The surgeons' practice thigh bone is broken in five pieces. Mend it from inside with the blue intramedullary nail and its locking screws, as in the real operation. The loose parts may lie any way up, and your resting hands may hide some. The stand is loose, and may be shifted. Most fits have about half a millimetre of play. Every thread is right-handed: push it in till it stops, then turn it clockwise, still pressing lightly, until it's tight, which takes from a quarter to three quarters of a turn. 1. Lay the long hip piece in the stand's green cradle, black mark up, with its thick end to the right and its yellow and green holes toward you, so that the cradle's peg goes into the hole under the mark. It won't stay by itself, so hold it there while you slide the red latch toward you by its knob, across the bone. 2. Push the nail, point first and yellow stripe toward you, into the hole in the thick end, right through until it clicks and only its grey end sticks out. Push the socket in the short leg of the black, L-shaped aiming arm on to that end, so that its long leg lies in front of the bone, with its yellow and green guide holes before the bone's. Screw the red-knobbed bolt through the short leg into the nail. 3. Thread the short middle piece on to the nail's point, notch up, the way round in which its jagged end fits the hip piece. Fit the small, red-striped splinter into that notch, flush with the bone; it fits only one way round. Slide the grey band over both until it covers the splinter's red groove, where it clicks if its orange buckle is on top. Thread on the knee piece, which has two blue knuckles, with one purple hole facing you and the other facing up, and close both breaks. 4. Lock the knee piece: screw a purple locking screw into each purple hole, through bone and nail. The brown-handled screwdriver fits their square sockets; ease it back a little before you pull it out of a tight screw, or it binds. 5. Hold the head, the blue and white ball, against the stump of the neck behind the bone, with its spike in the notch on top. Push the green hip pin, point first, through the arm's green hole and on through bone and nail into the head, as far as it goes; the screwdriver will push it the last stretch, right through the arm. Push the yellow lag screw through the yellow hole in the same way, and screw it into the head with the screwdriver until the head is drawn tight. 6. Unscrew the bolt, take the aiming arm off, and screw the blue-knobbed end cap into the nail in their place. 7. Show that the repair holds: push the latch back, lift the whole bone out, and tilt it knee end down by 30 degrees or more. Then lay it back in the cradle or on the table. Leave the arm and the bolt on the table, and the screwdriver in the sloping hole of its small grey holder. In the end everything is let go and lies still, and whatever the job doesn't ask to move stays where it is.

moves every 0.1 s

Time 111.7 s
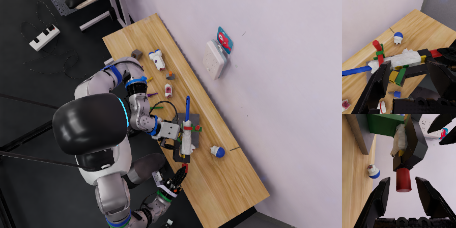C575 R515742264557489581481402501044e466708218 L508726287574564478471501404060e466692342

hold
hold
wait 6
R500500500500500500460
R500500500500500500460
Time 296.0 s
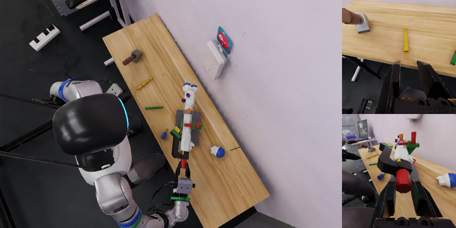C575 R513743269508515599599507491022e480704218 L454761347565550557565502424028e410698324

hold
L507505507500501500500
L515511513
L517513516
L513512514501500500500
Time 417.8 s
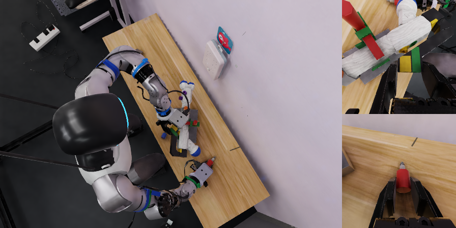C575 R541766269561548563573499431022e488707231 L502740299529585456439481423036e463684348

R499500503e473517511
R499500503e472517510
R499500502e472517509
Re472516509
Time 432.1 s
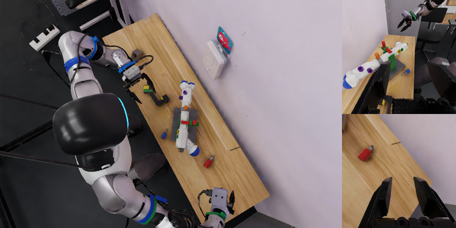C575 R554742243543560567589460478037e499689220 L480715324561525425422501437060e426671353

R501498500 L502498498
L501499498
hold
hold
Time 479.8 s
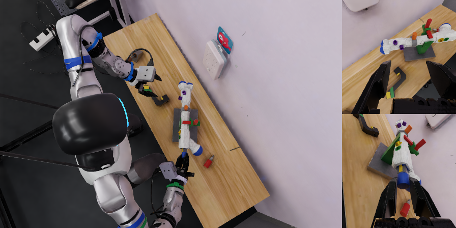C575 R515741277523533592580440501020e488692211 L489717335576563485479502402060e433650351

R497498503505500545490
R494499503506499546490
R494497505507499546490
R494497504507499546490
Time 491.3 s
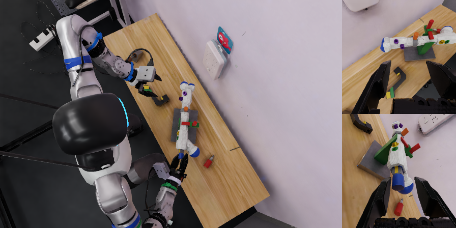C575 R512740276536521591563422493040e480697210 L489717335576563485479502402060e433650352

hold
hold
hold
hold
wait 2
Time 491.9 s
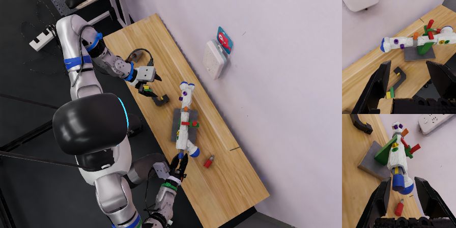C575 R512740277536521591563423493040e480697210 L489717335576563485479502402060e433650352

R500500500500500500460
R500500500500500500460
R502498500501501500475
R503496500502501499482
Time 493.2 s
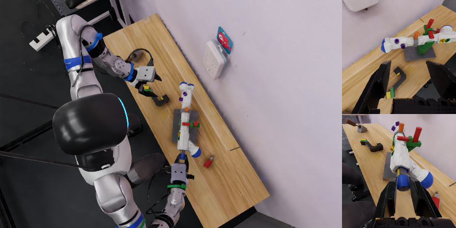C575 R512742276512536592599493489020e486693210 L489717335576563485479502402060e433650352

R498495503508499549490
R498495503508499550490
R499496503508499550490
R498495504506499534490
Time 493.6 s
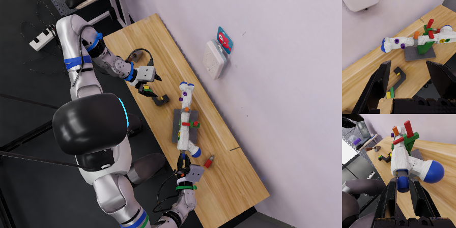C575 R512741276495531595587547489019e489693213 L489717335576563485479502402060e433650352

R497496503504499516490
R496497503503498505483
R495497503503498502484
R496497503502498502484
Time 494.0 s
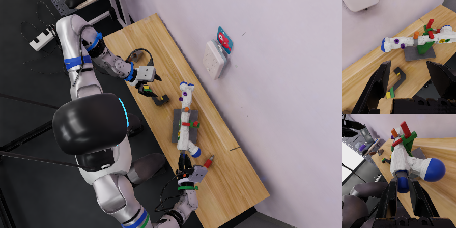C575 R513741276493529595583554489017e490693214 L489717335576563485479502402060e433650352

R496497503502498501490
R496497503502498501490
R496498503502498501490
R497498502
R497498502
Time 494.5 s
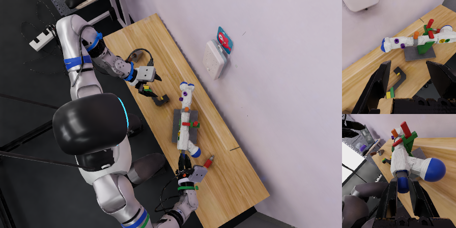C575 R512741276493529595583555489017e490693214 L489717335576563485479502402060e433650352

R497498502
R497498502
R498499502
R498499502
R498499502
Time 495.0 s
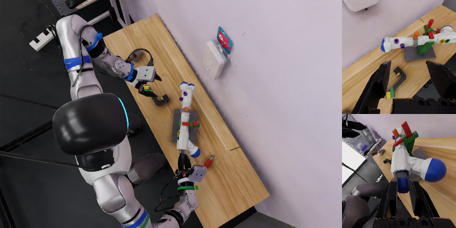C575 R512741276492528596582556490017e490693214 L489717335576563485479502402060e433650352

hold
hold
R500499501500499499525
R500499501500499499525
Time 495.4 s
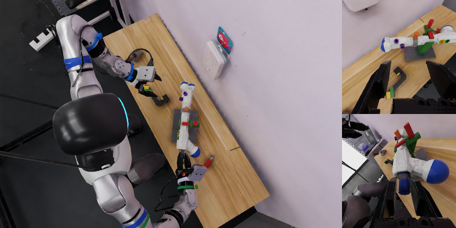C575 R511739278490525596583556494030e490693214 L489717335576563485479502402060e433650352

R501501499499500499519
R505508492495503499500
R505507492496503500500
R503505494497502500500
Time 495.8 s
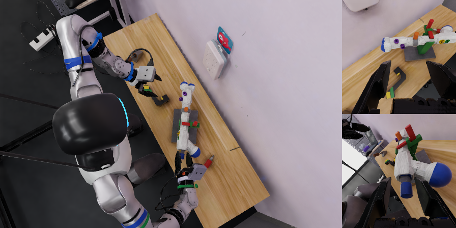C575 R511739278491526596583556493040e490693214 L489717335576563485479502402060e433650352

R501503496
R500503497496502483500
R500502497494503465500
R499499499495502452500
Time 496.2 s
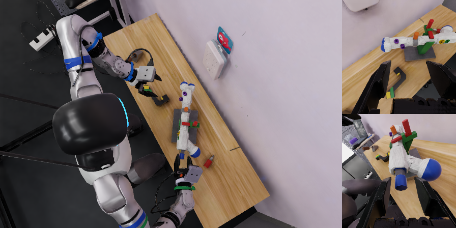C575 R512742275502535594593534485040e488693211 L489717335576563485479502402060e433650352

R498495502497501449500
R498494502497498449500
R498494502497495448500
R499494503496494448500
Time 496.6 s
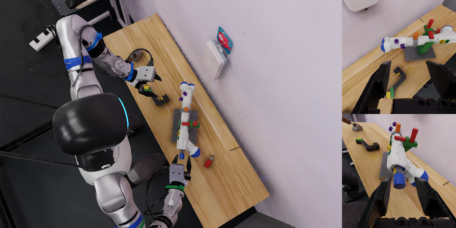C575 R513741275523533592595473486040e484693209 L489717335576563485479502402060e433650352

R499496502496494449500
R498497502498495467500
R498499501499497484500
R500499501500499496500
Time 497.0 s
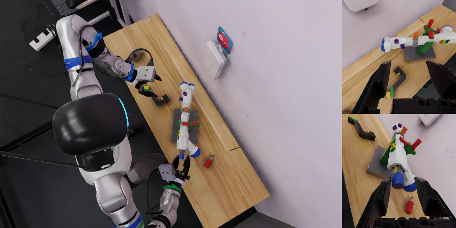C575 R513740275529527592580440492040e483695210 L489717335576563485479502402060e433650352

R499499501
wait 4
R498500500
R497502499
R497501499
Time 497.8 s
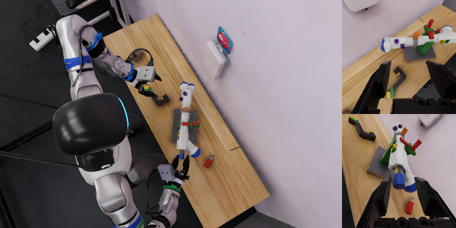C575 R512740275529526592579440492040e482695210 L489717335576563485479502402060e433650352

hold
R500501499500500500460
R500500499500500500460
R500500499500500500475
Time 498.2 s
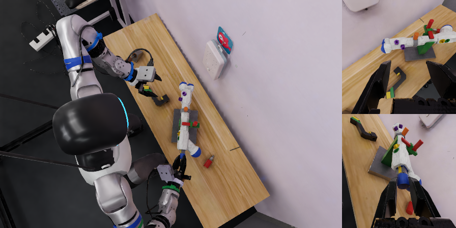C575 R512741275528526592579440493019e482695210 L489717335576563485479502402060e433650352

R501499499500501500482
R501499500500501500482
R501500500500501500482
R501499500502500516490
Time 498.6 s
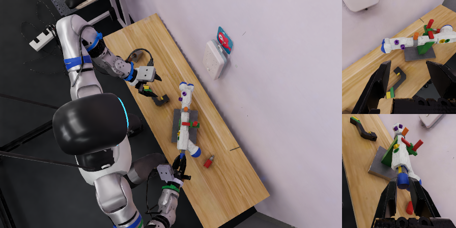C575 R512741275528527592581441493019e483695210 L489717335576563485479502402060e433650352

R501498501503499532490
R501498501504500543490
R501498501505501546490
R502499501505502547490
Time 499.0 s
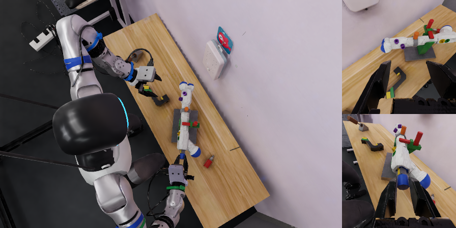C575 R512741275513533593598484492019e486693210 L489717335576563485479502402060e433650351

R501500501504501547490
R500501501504500548490
R499501501504500548490
R498502500503500548493
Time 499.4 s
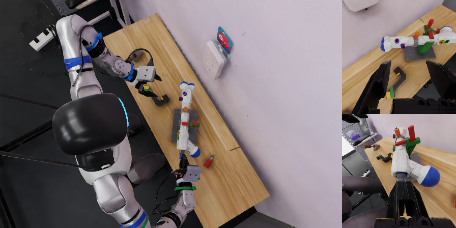C575 R512740276496530595592538492000e490693213 L489717335576563485479502402060e433650351

R497502499503499549500
R497501499504499549500
R497501499504499549500
R497502497503499550500
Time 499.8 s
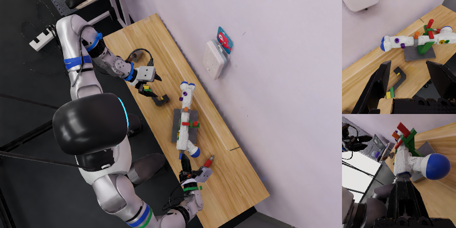C575 R512740276481518596558581496000e494695220 L489717335576563485479502402060e433650351

R498502496502500550500
R496500496501502549500
R496500496499502532500
R496503494497501516500
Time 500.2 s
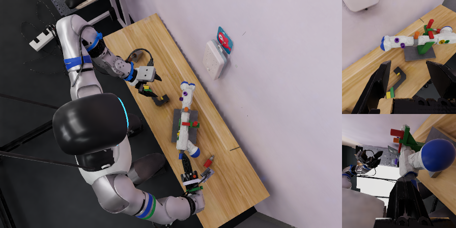C575 R512738277478504597517599499000e498699231 L489717335576563485479502402060e433650351

R495503497498499506500
R496503499498499503500
R496503499
R496504499
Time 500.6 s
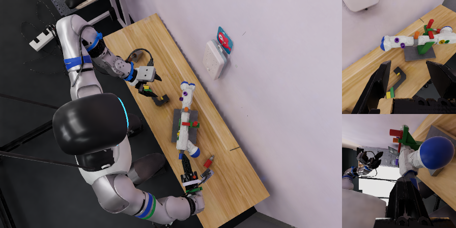C575 R512738276478504597514599499000e498699231 L489717335576563485479502402060e433650351

R497503499
R497503499
R497503500
R498502500
R498502500
R498502500
R498502500
R498502500
R498502500
R498502500
R498502500
R498502500
R498502500500499500516
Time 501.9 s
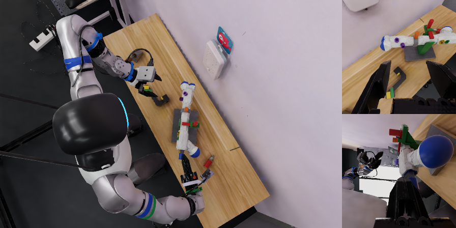C575 R512738276478504597513599499002e498699232 L489717335576563485479502402060e433650351

R498502500500499500516
R498503500499499500512
R496504500
R496504500
R496504500
R496504500
R496504500
R496504500
R496504500
R496504500
R496504500
R496504500
R496504500
R496504500
R496504500
R496504500
R496504500
R496504500
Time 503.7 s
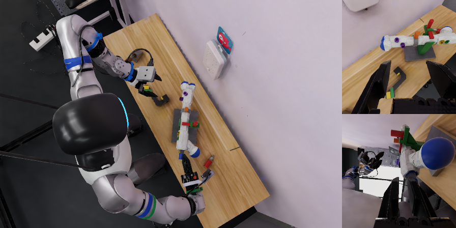C575 R512738276478504597514599499013e497698230 L489717335576563485479502402060e433650351

R497499484500498493526
R497494468502497486526
R493486463505497472515
R494473471511497461500
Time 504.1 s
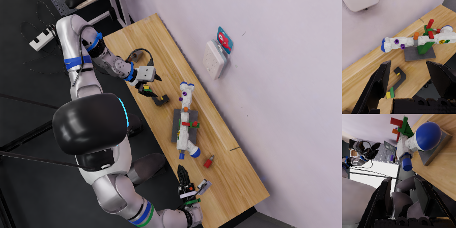C575 R508738264476511596531595497039e494696221 L489717335576563485479502402060e433650351

R502471481513501451500
R505473490513503449500
R509482500512506448500
R513489503510508448500
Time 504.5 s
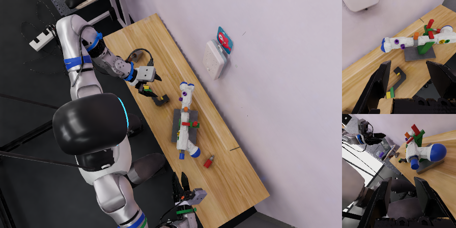C575 R507735259486512598575566503039e487692211 L489717335576563485479502402060e433650351

R513498509508511448500
R510505511507512448500
R506511512504513449500
R503515512502513449500
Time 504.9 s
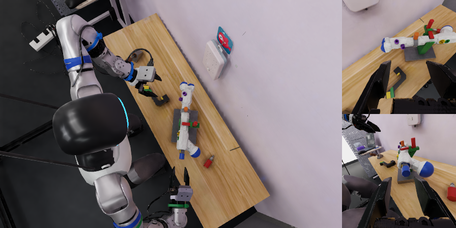C575 R509739265506508599599515493039e480701214 L489717335576563485479502402060e433650351

R504508503499508465500
R505501496498504481500
R506496492498501493500
R504496497500501496500
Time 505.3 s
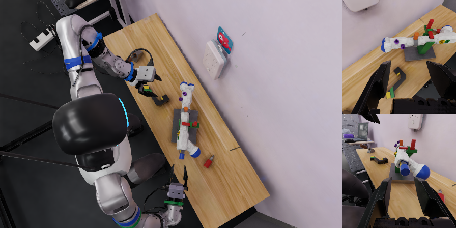C575 R509741266512507599599494488039e478706219 L489717335576563485479502402060e433650351

R504497497500501497500
R503497497
R502497498
R501498499
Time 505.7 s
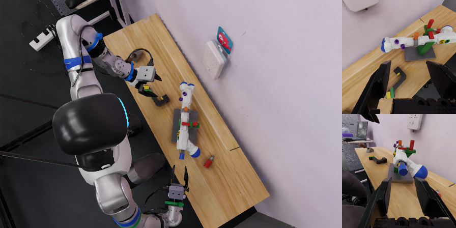C575 R509741265513507599599492487039e478706218 L489717335576563485479502402060e433650351

hold
hold
hold
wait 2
R502499509500504494500
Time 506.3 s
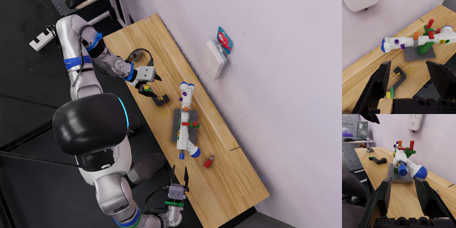C575 R510740265515506599599491486039e478705218 L489717335576563485479502402060e433650351

R503497518500509488500
R498498521500505490500
R497498517500501495500
R500499513
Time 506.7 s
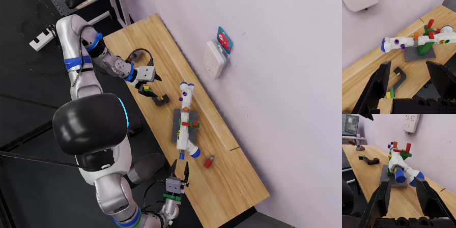C575 R511740271523505597596481479039e478705218 L489717335576563485479502402060e433650351

R500500513
R500501508
R500501504
R500500503501499500462
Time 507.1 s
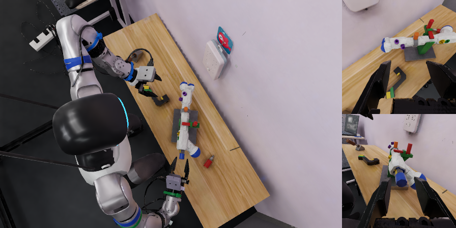C575 R511740273522506597596481480031e479705219 L489717335576563485479502402060e433650351

R500500502501499500462
R500499502501500500476
R501499501501500500483
R501499501500500500484
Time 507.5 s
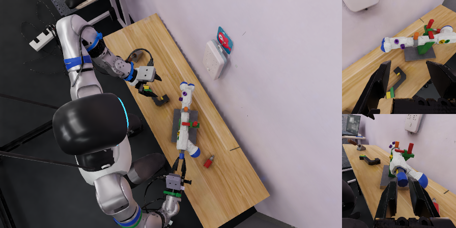C575 R511740273521505598596481480018e479706219 L489717335576563485479502402060e433650351

R501499501500500500484
R501499502
hold
hold
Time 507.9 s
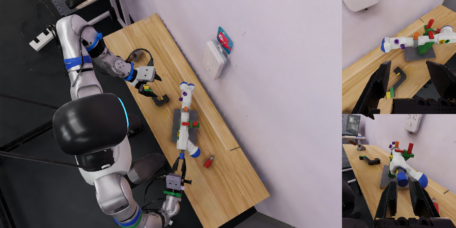C575 R511740273521506598596481480018e479705219 L489717335576563485479502402060e433650351

hold
R500499501501500500525
R500499501501500500525
R500500500500500500519
R500501497
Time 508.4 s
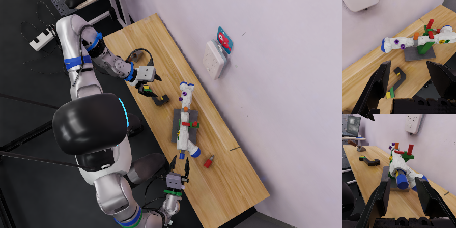C575 R511740274521505598596481480041e479706219 L489717335576563485479502402060e433650351

R500501498
R499501498
R499502499
R499502499493501482500
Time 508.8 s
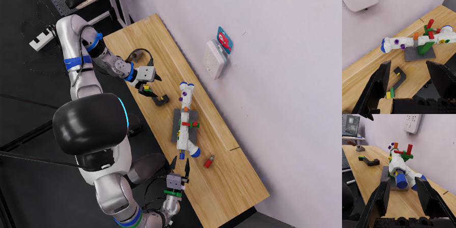C575 R512740273523505597595479478041e479705218 L489717335576563485479502402060e433650351

R500503500486503465500
R497503501482502452500
R499501501481503448500
R503498502482503445500
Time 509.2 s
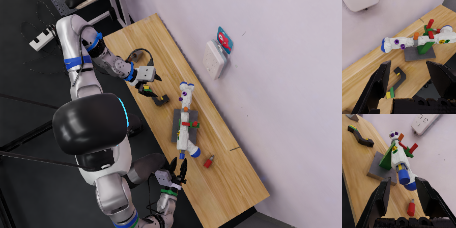C575 R511742273531512594572432485041e475704215 L489717335576563485479502402060e433650351

R506496502483504444500
R506494502485505444500
R504494502485505444500
R503493502487505444500
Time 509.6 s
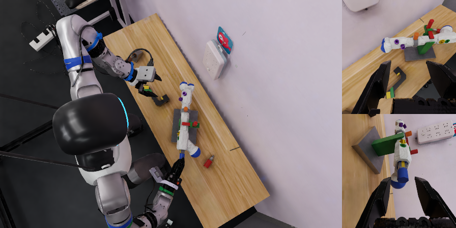C575 R512741273543506590515401500041e469704213 L489717335576563485479502402060e433650351

R503493502488505444500
R501495502492503463500
R497499501495501482500
R497499501499499495500
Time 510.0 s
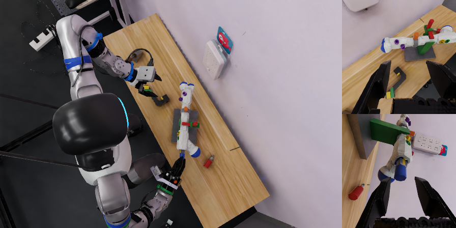C575 R513739273547497588476403509041e466707216 L489717335576563485479502402060e433650351

R497499502
R497500503
R497499503
R498499502
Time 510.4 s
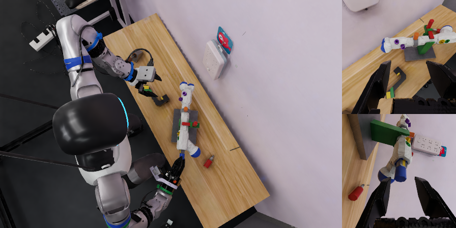C575 R512739273546497589476403509041e466707216 L489717335576563485479502402060e433650351

R499499502
hold
hold
hold
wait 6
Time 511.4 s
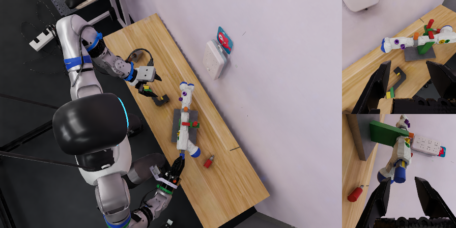C575 R512739273546496589475403508041e466707216 L489717335576563485479502402060e433650351

R500500500500500500460
R500500500500500500460
R500500500500500500474
R500497500501500500482
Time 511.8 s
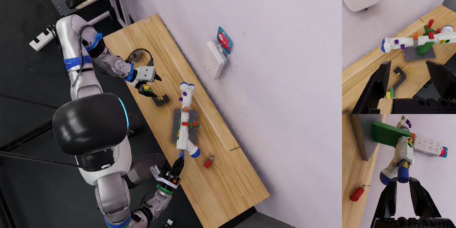C575 R512740273546498589476403510020e466707216 L489717335576563485479502402060e433650351

R500497500501500500482
R500497500501500499482
R500497501503499516490
R500497502504499532490
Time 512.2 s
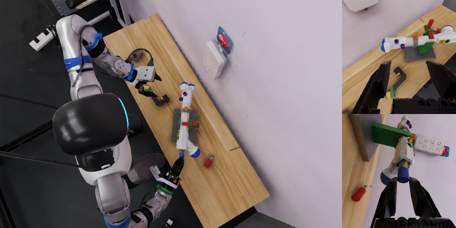C575 R512740273546502589485402510020e466706215 L489717335576563485479502402060e433650351

R500496502506500545490
R501495502507501547490
R502495502507501548490
R501494503507501548490
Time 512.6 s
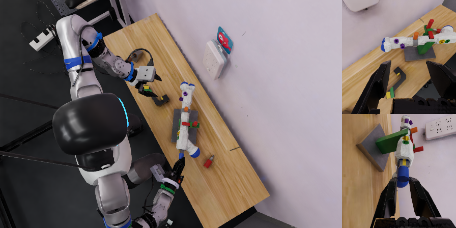C575 R512741273541523588539408506020e469701210 L489717335576563485479502402060e433650351

R501493503508500548490
R502492503508501547490
R503492503508501547490e513496500
R502492504508501547490e513497502
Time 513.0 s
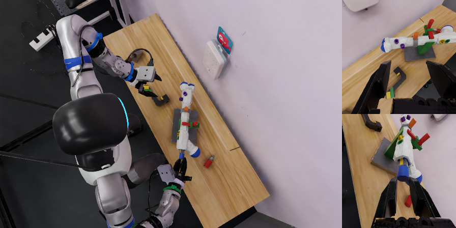C575 R512743273525539589582443502019e473698209 L489717335576563485479502402060e433650351

R503491504509500547490
R504489505509500547490
R504489505509501547490
R504489505510501547490
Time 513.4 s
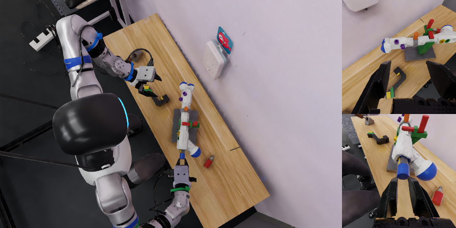C575 R511744272502544590600498499017e479698210 L489717335576563485479502402060e433650351

R504487506510501546484
R505487507510502546485
R504486509511501545500
R502486509511500546500
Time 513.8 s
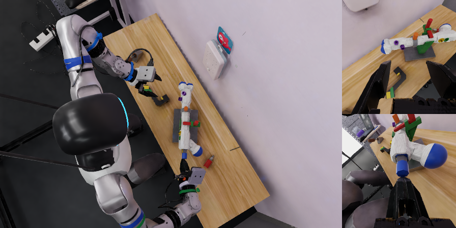C575 R512745272483536592585552495000e486699216 L489717335576563485479502402060e433650351

R503485508512500546500
R503485507512501546500
R504486506511502546500
R501484505507506545500
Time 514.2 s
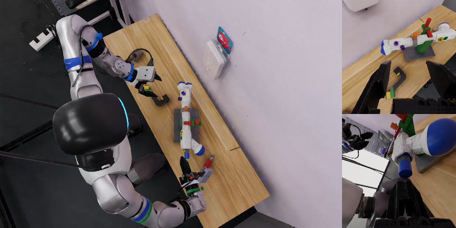C575 R510743274471516594545589499000e493701227 L489717335576563485479502402060e433650351

R503485504504506528500
R503488501504504513500e508494505
R505492501504501503500e507495504
R505493500503501501500
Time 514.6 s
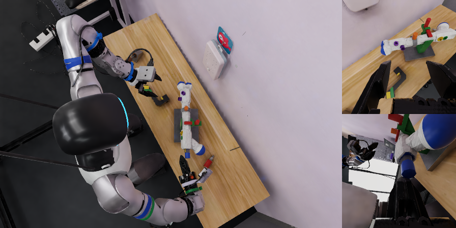C575 R510742275472510595528596499000e496700230 L489717335576563485479502402060e433650351

R506493499503502500500
R506493499503502499500
R506494499503501499500
R505495500
